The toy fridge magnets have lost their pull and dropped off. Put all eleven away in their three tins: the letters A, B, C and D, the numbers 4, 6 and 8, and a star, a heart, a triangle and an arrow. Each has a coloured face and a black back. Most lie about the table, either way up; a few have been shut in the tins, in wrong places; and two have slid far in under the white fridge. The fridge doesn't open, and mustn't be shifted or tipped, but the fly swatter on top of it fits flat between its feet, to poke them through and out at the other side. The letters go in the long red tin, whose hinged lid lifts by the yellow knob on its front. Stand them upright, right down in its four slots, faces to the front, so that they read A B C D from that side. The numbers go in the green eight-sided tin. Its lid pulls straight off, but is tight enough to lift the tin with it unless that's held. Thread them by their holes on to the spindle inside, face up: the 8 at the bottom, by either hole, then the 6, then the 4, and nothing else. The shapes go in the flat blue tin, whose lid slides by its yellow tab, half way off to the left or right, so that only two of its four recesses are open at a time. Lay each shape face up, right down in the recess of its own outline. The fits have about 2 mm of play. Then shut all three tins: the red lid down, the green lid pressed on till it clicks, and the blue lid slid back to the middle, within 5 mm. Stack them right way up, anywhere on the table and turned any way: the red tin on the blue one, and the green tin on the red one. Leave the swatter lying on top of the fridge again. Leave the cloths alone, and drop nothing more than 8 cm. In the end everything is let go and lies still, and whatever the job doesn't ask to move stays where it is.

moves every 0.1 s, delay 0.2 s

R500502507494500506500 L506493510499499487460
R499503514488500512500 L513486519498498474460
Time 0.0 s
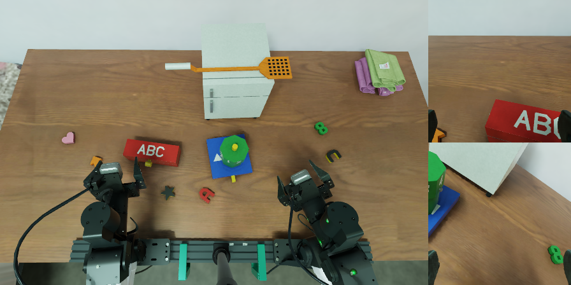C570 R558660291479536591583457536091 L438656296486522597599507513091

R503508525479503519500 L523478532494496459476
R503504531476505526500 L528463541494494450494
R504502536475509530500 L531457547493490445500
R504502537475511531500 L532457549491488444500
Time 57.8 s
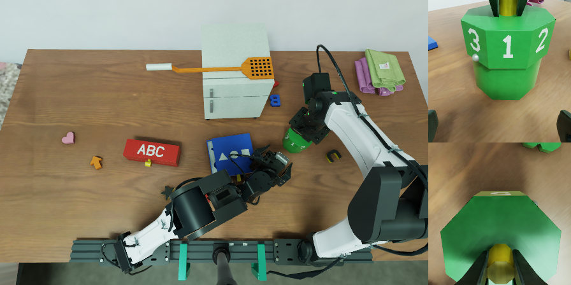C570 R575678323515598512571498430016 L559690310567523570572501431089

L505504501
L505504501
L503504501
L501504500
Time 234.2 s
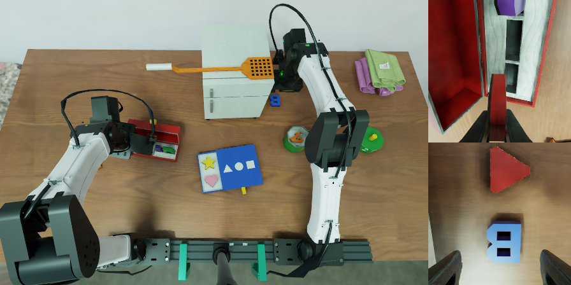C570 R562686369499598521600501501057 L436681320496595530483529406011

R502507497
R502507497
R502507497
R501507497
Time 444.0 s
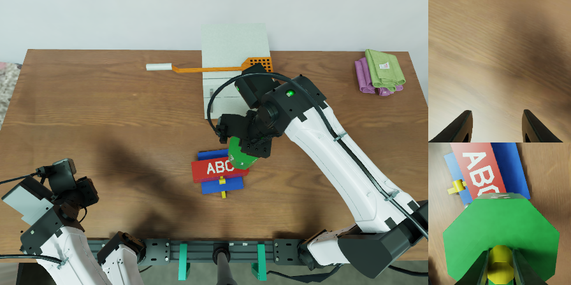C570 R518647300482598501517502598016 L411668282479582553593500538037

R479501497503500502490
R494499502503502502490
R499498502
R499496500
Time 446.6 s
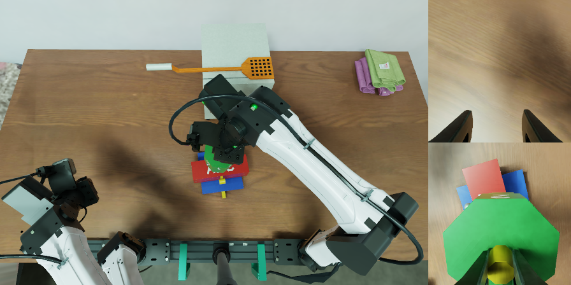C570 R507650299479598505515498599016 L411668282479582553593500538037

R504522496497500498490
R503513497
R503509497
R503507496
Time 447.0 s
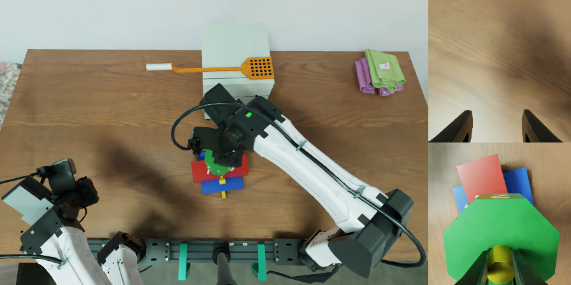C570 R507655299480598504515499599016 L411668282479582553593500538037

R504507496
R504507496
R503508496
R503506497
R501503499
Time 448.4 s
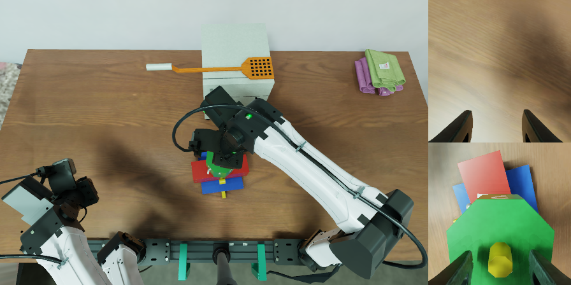C570 R508656298480598503515500599041 L411668282479582553593500538037

R500502500
R500501501
R499493501
R499485502
R498471503
R496461504501499501500
R506468500495498510500
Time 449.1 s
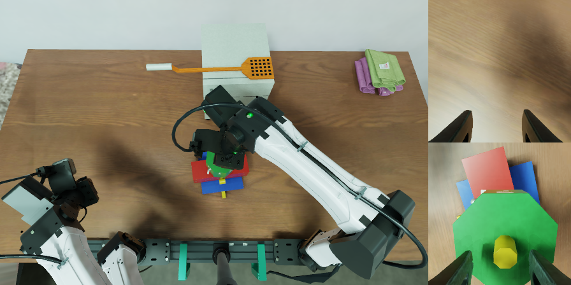C570 R509650297481598502515500599041 L411668282479582553593500538037

R516480495490496518500
R531488490488496527500
R537488485490495535500
R537486484498496542500
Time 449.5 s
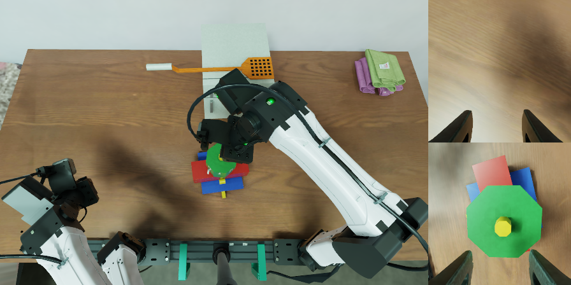C570 R515645296469595495516510598041 L411668282479582553593500538037

R534486486505497545500
R535485486514500546500
R535484488522503546500
R530487491522506538500
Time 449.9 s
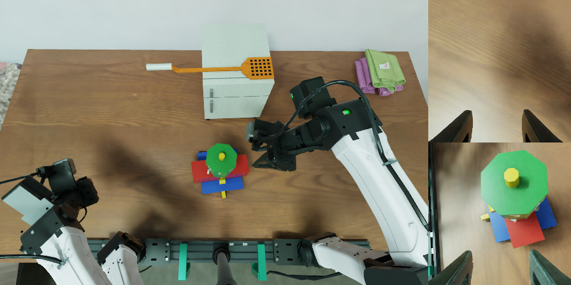C570 R534644292429571503519515597041 L411668282479582553593500538037

R525489494520508529500
R512490499515505519500
R503491501510501511500
R498492502506499506500
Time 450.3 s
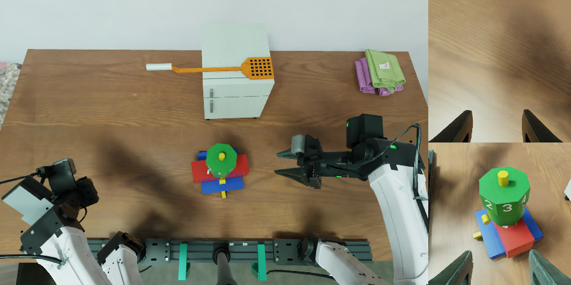C570 R542643290415549520527506596041 L411668282479582553593500538037

R499495502503499504500
R500497501502500503500
R501498501
hold
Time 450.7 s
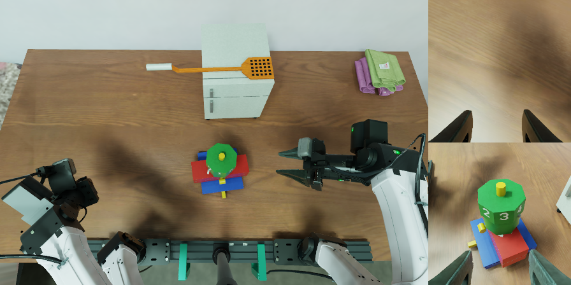C570 R542641290413544522525502597041 L411668282479582553593500538037

hold
hold
hold
hold
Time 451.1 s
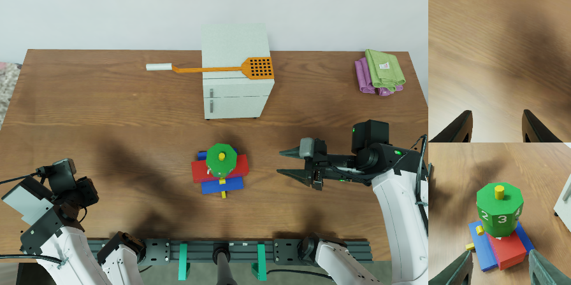C570 R542640290412542522525501597041 L411668282479582553593500538037

hold
hold
hold
hold
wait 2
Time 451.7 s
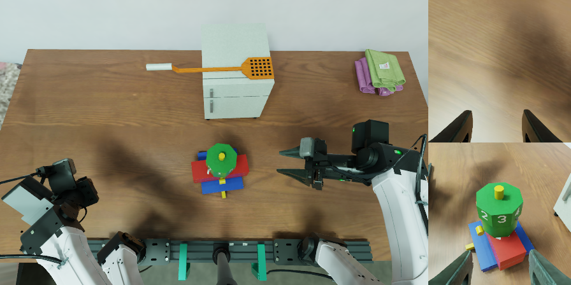C570 R542640290412542522525501597041 L411668282479582553593500538037

hold
hold
hold
hold
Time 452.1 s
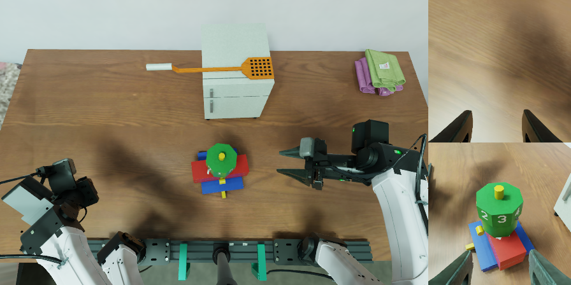C570 R542640290412542522525501597041 L411668282479582553593500538037

hold
hold
hold
hold
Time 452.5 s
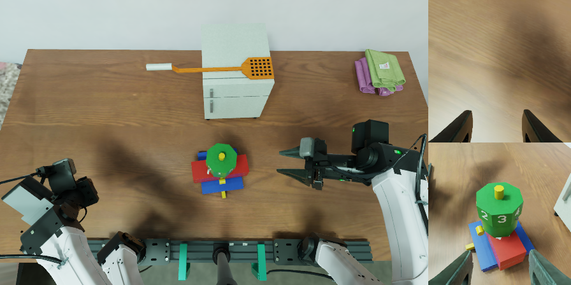C570 R542640290412542522525501597041 L411668282479582553593500538037

done
